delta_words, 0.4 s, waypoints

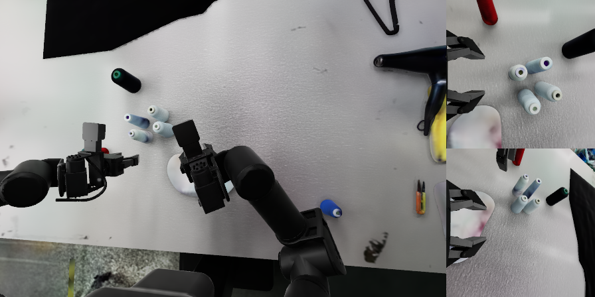R -178 608 33, -37 85 37, 90 23 37, 50. L -432 672 20, 2 97 24, 99 0 -11, 58. Camera 792, -16 98 7, 99 16 0

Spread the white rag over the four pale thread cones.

R right 48 up 6 near 46 tipnear 9 cw 20 tipright 5 close 1 L right 94 down 39 near 58 tipnear 9 ccw 25 tipright 1 close 13
